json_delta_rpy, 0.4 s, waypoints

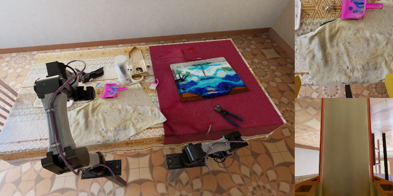R 143 -416 -349, 45 66 -59, -84 55 -3, 44. L 275 264 319, 47 -3 -88, -2 -100 2, 93. Camera -180 -26 912, 56 -3 -82, -9 -100 -3

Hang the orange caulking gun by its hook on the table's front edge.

{"right": {"position": {"x": -2.7, "y": 14.2, "z": -17.0}, "rotation": {"roll": 2.1, "pitch": 0.5, "yaw": -0.5}, "grip": 0.00}, "left": {"position": {"x": -0.1, "y": 0.0, "z": 0.1}}}
